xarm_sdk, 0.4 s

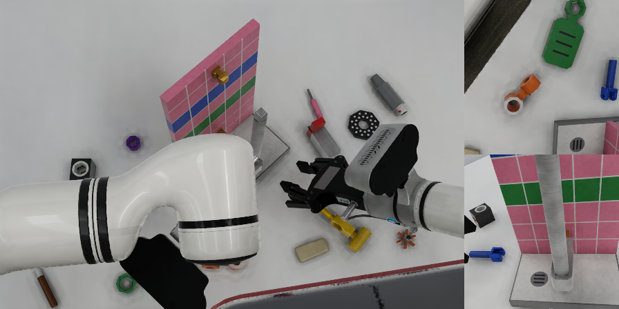R 338 -81 65, 48 57 -67, 68 -72 -13, 35. L 302 42 143, 31 -2 -95, 74 64 22, 26. Camera 100 55 831, 35 -6 -93, -16 -99 0
right.set_servo_cartesian([337.7, -80.8, 65.1, -168.9, -47.0, 34.9])
right.set_gripper_position(474)
left.set_servo_cartesian([302.2, 42.3, 142.9, 166.8, 12.2, 127.9])
left.set_gripper_position(354)

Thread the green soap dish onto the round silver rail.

right.set_servo_cartesian([337.9, -81.1, 65.0, -168.9, -47.0, 34.9])
right.set_gripper_position(486)
left.set_servo_cartesian([294.4, 49.8, 124.7, 168.2, 6.7, 124.3])
left.set_gripper_position(366)
